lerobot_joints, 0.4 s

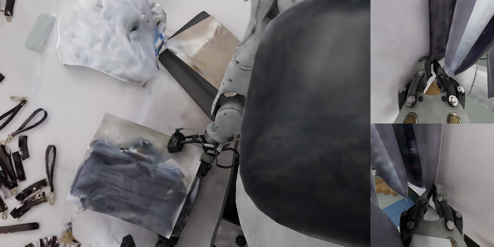R joints -45 -41 -9 -118 28 26 -6, 195 13 20, 20 68 -71, -1 -72 -69, 0. L joints 58 -26 -17 -89 -23 -25 -45, 223 196 12, -11 -80 -58, -8 -58 81, 0. Camera 217 62 944, 6 -21 -98, -96 -27 0
{"right_j1.pos": -45.1, "right_j2.pos": -41.1, "right_j3.pos": -9.1, "right_j4.pos": -118.4, "right_j5.pos": 28.0, "right_j6.pos": 26.5, "right_j7.pos": -6.5, "right_grip.pos": 0, "left_j1.pos": 57.7, "left_j2.pos": -26.1, "left_j3.pos": -17.1, "left_j4.pos": -88.7, "left_j5.pos": -23.3, "left_j6.pos": -24.5, "left_j7.pos": -45.3, "left_grip.pos": 0}

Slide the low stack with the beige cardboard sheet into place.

{"right_j1.pos": -44.4, "right_j2.pos": -35.9, "right_j3.pos": -9.8, "right_j4.pos": -121.4, "right_j5.pos": 27.1, "right_j6.pos": 25.0, "right_j7.pos": -5.2, "right_grip.pos": 0, "left_j1.pos": 57.4, "left_j2.pos": -24.0, "left_j3.pos": -17.4, "left_j4.pos": -87.5, "left_j5.pos": -25.1, "left_j6.pos": -26.9, "left_j7.pos": -47.6, "left_grip.pos": 0}
